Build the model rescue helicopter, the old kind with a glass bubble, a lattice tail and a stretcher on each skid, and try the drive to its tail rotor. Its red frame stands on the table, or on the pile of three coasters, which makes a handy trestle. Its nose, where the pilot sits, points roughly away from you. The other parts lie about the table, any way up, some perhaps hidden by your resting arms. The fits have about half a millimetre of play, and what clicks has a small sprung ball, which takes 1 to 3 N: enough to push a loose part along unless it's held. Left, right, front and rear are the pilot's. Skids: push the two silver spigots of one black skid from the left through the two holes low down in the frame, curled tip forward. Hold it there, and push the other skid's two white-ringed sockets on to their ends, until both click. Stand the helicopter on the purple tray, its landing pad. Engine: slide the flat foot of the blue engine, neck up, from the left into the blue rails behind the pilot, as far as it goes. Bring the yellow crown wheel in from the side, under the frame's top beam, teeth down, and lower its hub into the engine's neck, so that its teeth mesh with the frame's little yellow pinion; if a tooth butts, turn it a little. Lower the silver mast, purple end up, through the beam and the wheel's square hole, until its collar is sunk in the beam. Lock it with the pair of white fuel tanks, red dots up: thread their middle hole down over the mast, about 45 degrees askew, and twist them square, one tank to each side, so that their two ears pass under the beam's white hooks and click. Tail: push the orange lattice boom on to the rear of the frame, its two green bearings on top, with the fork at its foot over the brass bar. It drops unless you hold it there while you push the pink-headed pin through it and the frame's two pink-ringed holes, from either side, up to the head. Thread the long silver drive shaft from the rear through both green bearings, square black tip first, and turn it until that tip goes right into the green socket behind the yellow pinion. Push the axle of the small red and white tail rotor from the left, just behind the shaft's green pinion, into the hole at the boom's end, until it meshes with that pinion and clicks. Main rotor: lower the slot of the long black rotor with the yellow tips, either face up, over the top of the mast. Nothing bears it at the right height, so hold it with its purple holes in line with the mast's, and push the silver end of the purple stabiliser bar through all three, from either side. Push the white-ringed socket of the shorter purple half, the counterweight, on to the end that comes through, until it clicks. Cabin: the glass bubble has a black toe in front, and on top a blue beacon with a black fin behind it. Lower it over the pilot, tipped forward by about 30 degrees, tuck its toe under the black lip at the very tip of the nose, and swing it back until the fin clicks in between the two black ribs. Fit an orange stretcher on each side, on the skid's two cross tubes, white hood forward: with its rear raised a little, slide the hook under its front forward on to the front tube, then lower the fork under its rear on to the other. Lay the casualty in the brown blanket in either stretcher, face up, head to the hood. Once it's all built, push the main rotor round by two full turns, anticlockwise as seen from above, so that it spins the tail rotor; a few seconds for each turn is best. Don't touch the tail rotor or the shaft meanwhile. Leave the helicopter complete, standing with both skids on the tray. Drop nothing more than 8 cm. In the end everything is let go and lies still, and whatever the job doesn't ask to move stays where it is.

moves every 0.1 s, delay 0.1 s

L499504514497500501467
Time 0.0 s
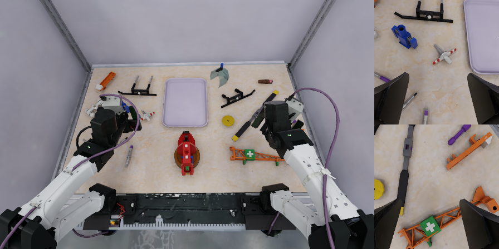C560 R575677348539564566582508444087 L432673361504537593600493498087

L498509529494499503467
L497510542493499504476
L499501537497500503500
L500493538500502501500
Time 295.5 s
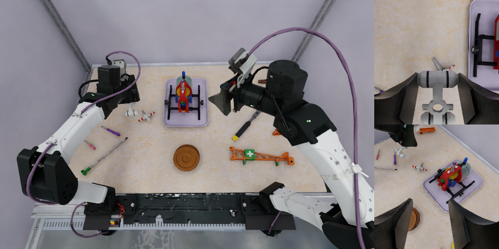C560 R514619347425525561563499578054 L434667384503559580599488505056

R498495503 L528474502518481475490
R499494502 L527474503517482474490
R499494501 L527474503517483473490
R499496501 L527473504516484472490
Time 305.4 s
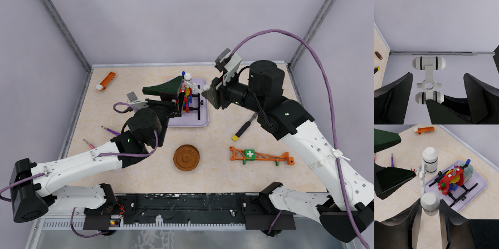C560 R507625353426525562564501577026 L487623357517497599497400497076

R500498500 L497512497498499505500
R500498500 L498511498498500505500
R500498500 L499511498498500505500
L499511498498500505500
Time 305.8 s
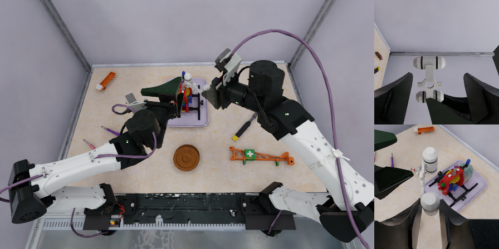C560 R507625353426525562564501577026 L486623356516497599497400497076

L499511498498500505500
R500498500 L499510499498500504500
L499507499499500503500
L500504500
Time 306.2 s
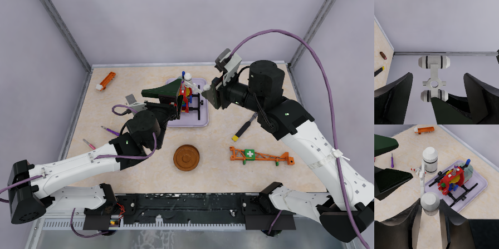C560 R507625353426525562564501577026 L486625356517498599499400499076

hold
hold
hold
hold
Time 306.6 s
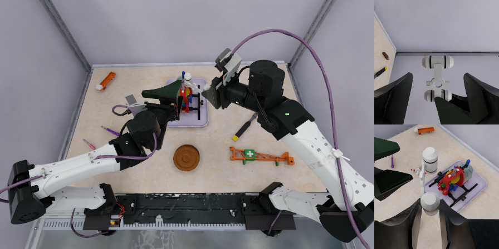C560 R507625353426525562564500577026 L486626356516499599501400499076

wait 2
L491497502499503507500
L481495503498507513500
L472492506497510519500
L469488508496512522500
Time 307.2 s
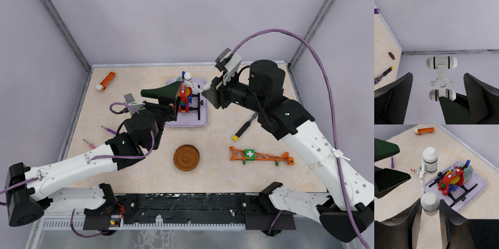C560 R507624353426525562564500577026 L481626357518503598510401501076

L475490509494514523500
L481498509492516525500
L483508512489518526500
L483511514487519525500
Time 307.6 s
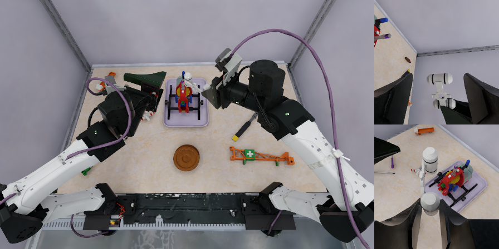C560 R507624354426525562564500577026 L471622361523510597527404503076

L486513517486521523500
L491517518485524521500
L496525518484527517500
L499526518485529513500
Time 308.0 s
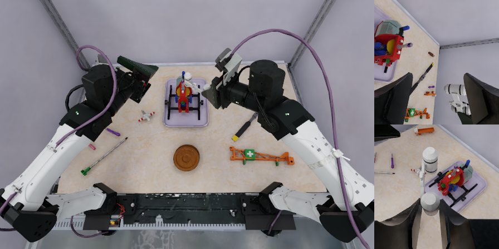C560 R507624354426525562564500577026 L463624369531528591548413510076

L504527516487531508500
L508526515489532504500
L512526513491533499500
L515525512493533496500
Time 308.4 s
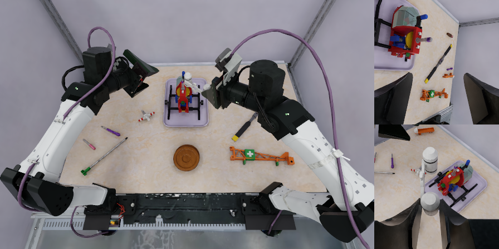C560 R507624354426525562564500577026 L461635377547546575559420512076

L517524510496532493500
L519524509498532491500
L522523507500528491500
L523521509503524491500
